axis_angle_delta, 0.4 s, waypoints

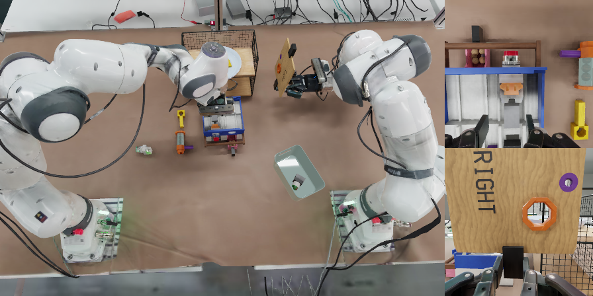R 500 -237 137, -3 100 0, 100 3 0, 27. L 380 32 128, -2 1 -100, -5 100 1, 45. Camera -185 17 1055, 40 -1 -91, -4 -100 -1

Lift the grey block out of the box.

right position: 0.0 0.0 0.0; gripper: 0.0
left position: 0.7 0.5 -0.5; rotation: -0.43 -0.71 0.56 1.6; gripper: 4.5
